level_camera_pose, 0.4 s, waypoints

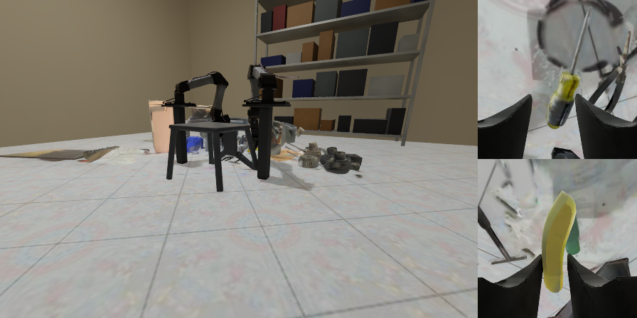R 104 260 1361, 14 98 17, 71 1 -70, 26. L -148 272 1550, 11 94 32, 97 -3 -23, 47. Camera 366, 0 24 97, 100 -1 0
R526565590514598517571501430026 L463568637511594532597497477047

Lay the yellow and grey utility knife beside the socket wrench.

R514581593509598519590500457001 L438572648503596529597504476046
